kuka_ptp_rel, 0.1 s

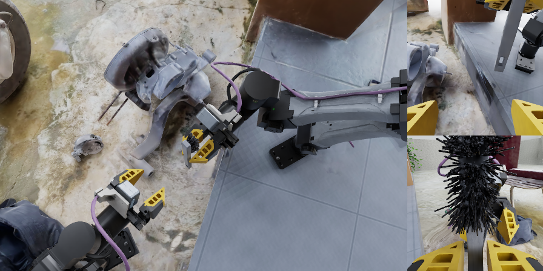R joints 50 66 27 44 -55 6, 93 -16 449, -26 96 6, 96 26 -2, 14. L joints -70 27 21 -9 -1 -7, 92 91 381, 34 -90 -27, -92 -38 12, 58. Camera 1 2 976, 21 -11 -97, -48 -88 0

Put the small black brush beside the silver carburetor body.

R: GRIP(0.0)
L: PTP_REL {A1 -0.30, A2 0.08, A3 -0.43, A4 0.94, A5 0.28, A6 0.92}
L: GRIP(57.7)
